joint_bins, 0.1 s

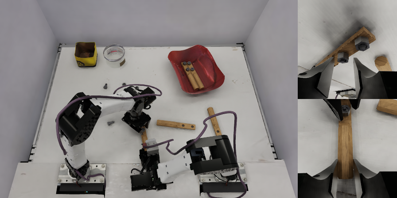R joints 97 112 50 -19 65 86, 90 21 21, 88 19 -43, 20 -98 -1, 27. L joints -46 107 67 -50 1 -94, 198 44 38, -1 0 -100, 78 -62 -1, 38. Camera -164 18 978, 49 0 -87, -1 -100 0

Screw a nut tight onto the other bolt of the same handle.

128 128 128 128 128 128 0 128 128 128 128 128 127 0
